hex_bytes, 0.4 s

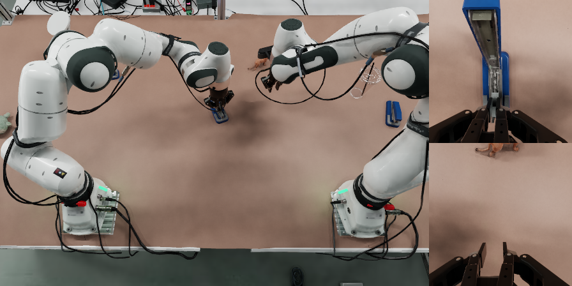R 252 1046 742, 1 100 -1, 95 0 31, 32. L 13 1089 668, 3 100 -7, 94 0 35, 10. Camera 1137, -1 91 42, 100 1 0

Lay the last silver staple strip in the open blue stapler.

800800800800800800A38805803802800800800FFF
